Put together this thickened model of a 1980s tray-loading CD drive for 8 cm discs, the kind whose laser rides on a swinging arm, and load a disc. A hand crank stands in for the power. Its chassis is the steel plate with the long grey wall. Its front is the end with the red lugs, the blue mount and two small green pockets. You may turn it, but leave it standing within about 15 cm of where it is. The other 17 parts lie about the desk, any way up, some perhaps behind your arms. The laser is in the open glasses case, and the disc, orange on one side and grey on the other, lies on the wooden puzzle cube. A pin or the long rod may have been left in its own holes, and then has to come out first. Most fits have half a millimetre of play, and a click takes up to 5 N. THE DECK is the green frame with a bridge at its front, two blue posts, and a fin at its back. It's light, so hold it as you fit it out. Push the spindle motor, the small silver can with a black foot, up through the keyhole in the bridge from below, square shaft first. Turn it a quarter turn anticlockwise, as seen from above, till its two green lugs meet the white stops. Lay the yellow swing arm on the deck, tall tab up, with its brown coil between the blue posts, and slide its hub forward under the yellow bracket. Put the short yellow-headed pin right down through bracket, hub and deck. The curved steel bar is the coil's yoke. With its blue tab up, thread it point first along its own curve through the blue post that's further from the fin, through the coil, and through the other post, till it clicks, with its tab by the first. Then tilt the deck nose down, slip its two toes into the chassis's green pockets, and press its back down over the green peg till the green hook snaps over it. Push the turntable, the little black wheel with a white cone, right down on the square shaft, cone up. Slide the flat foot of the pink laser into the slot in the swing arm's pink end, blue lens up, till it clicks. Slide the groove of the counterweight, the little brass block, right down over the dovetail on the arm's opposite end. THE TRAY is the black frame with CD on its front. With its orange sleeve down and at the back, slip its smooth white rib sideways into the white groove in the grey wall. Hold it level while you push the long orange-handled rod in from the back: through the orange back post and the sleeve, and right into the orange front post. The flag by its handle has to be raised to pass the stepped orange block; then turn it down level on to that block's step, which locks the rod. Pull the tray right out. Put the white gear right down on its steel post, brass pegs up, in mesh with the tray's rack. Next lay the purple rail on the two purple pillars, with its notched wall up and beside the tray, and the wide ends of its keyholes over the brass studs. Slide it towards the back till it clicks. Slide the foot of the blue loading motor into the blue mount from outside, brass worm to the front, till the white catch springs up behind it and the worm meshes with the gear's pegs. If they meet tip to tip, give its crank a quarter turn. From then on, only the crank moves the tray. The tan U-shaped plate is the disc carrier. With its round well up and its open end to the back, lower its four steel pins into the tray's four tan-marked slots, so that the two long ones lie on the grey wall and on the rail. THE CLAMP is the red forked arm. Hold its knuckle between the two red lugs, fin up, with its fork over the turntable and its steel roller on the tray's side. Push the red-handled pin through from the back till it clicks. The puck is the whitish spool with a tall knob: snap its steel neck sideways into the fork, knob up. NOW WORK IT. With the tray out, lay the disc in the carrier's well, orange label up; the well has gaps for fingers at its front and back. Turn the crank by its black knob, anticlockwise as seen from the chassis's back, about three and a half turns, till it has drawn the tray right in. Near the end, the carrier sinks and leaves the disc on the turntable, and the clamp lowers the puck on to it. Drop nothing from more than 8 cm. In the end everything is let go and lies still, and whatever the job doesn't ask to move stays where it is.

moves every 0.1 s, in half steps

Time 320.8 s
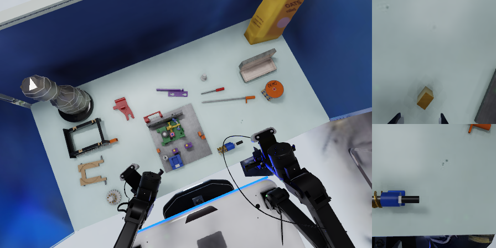C581 R564697261483588544593500536022 L461726231486594530575490565030

L502500507506548500500
L503500508509548499500
L503500508509548499500
L503500508509548499500
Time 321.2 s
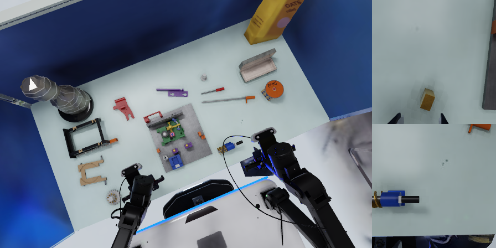C581 R564697261483588544593500536021 L460727231495593536590489542030

L503500508509548499500
L503498508509548499500
L503498508509548499500
L503498508509548499500
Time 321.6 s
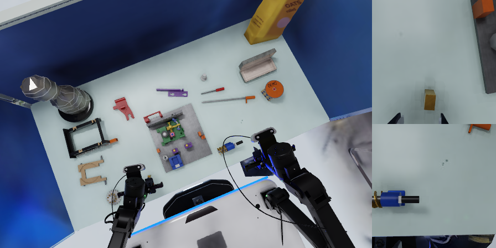C581 R564697261483588544593500536021 L459727231505592538598488516030

L504498506509550499500
L504498506511550500500
L504498506511550500500
L503498508509548499500
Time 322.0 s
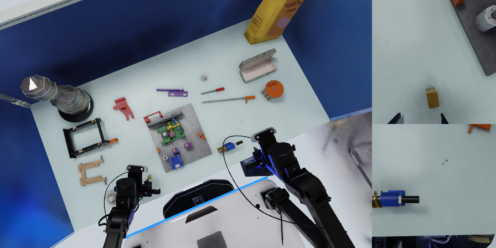C581 R564697261483588544593500536021 L459727230514591539599489492030

L505496508510548497500
L506498507510550497500
L505498504510550497500
L505498504509550499500
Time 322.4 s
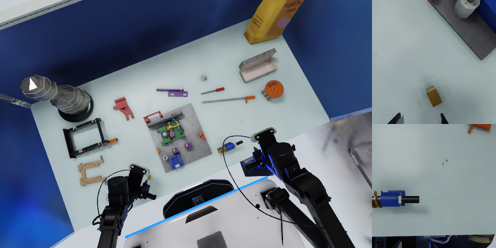C581 R564697261483588544593500536021 L458728231525590536592490461030

L505496504509550499500
L505496504510550497500
L506498502510550497500
L506498502510550497500
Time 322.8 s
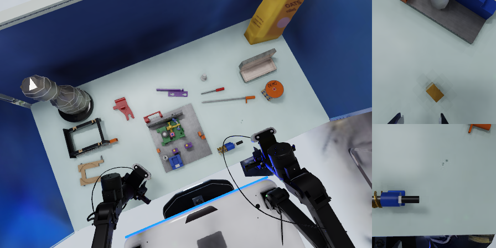C581 R564697261483588544593500536021 L457728231534589530577492437030

L506496502510548495500
L506496502510548495500
L506498500510548495500
L506498500510550497500
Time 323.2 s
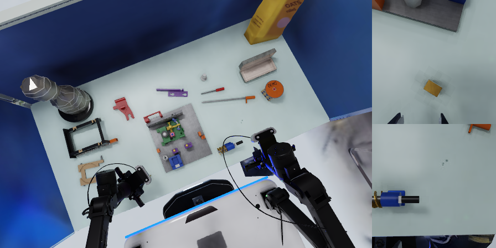C581 R564697261483588544593500536021 L456728230541588523557495418030

L506496500508548497500
L506496500508548495500
L504498500508548495500
L504498500508548495500
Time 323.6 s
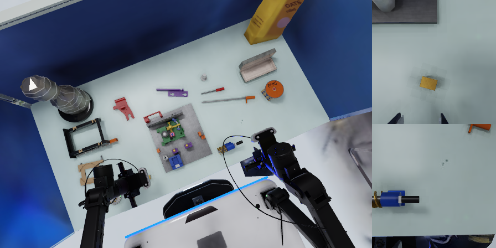C581 R564697261483588544593500536021 L456728230545588513532498405030

L504496500508544495500
L507496498507540492500
L509496499505524493500
L509496499505512493500
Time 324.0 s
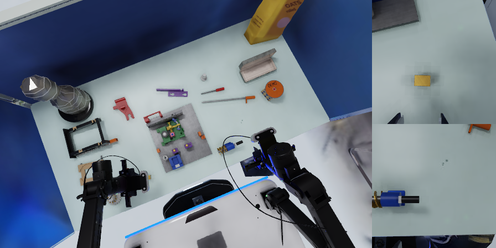C581 R564697261483588544593500536021 L455728230547588506512500401030

L507496503505504493500
L509496504503502493500
L509496504502500494500
L509496504502500494500
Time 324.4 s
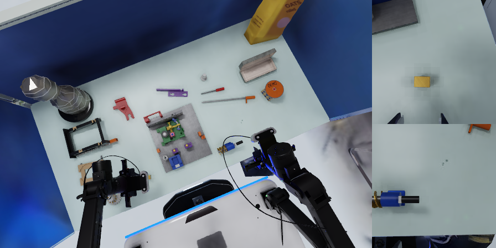C581 R564697261483588544593500536021 L456728230548587506512500401030

L506498502
L504498501
hold
hold
